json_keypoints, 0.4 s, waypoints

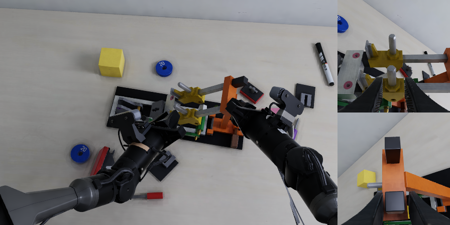R 355 -131 209, 73 44 -51, -7 -70 -71, 27. L 333 19 166, 84 -40 -36, -5 -72 69, 25. Camera -1 -14 951, 40 4 -91, 10 -99 0
{"right": {"points": [267.3, -184.6, 271.1, 357.0, -114.9, 226.0, 353.6, -147.8, 192.8]}, "left": {"points": [231.8, 66.8, 208.6, 331.9, 2.3, 181.6, 334.2, 35.0, 150.3]}}

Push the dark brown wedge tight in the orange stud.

{"right": {"points": [245.8, -195.4, 284.4, 334.0, -123.8, 239.1, 331.2, -157.0, 205.7]}, "left": {"points": [231.7, 66.9, 208.4, 331.9, 2.2, 181.7, 334.3, 35.1, 150.2]}}
